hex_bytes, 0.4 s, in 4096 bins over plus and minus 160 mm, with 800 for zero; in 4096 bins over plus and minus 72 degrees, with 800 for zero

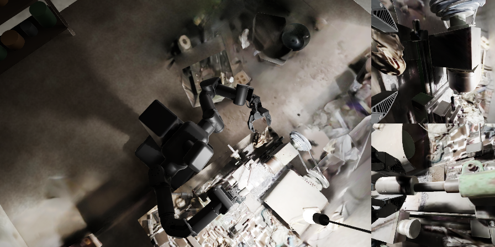R 334 1548 -61, 52 85 3, -53 29 80, 41. L 507 1589 339, 34 58 -74, -91 1 -40, 108. Camera 1828, 0 97 24, 100 0 0

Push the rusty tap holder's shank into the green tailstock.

80D7EF7DB8008267F9FFF800800800800800800000
